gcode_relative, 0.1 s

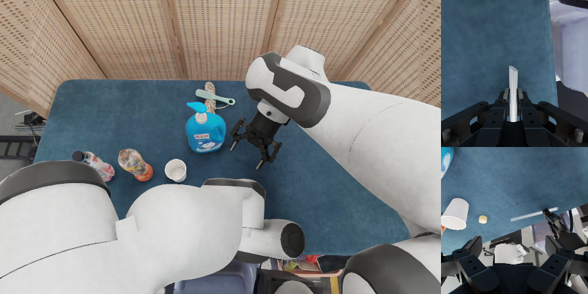R 401 -51 212, -55 34 -76, -53 -85 1, 85. L 192 -64 28, 4 28 -96, -99 16 0, 9. Camera 158 2 881, 37 3 -93, 10 -99 1

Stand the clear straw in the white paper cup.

T2 G91 G1 X6.0 Y3.4 Z14.9 A-2.5 B0.7 C-1.6 S0.0
